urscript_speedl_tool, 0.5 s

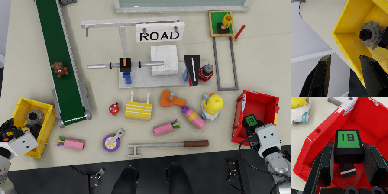R 341 753 130, -15 52 84, 91 -25 32, 34. L -382 697 118, -8 60 80, 25 78 -57, 36. Camera 821, 0 96 28, 100 0 0

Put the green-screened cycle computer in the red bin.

speedl(in_tool([0.000, -0.001, -0.001, 0.00, -0.01, 0.00]), a=5) # right
rq_move(184) # right
speedl(in_tool([0.000, 0.000, 0.000, 0.00, 0.00, 0.00]), a=5) # left
rq_move(140) # left
